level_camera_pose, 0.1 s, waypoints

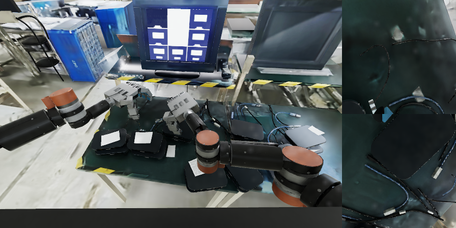R 44 558 458, 35 94 -4, -22 4 -98, 125, tips -101 -39 148, -154 -187 135, -123 -203 134, -96 -222 131. L -179 556 543, 0 100 0, 4 0 100, 122, tips -104 42 146, -145 187 137, -114 201 137, -83 215 135. Base. Head 0 47. Camera 679, -1 73 68, 100 1 0
R511639364535594496478504402125t500500500i500500500m500500500r500500500 L455639386500600500504500600122t500500500i500500500m500500500r500500500 B500500500 E500500

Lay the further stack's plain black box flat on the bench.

R511640364534594496479504402139t500502500i496495497m496495497r496495497 L455639386500600499503501600125t501501500i501499500m501499500r501499500 E500499
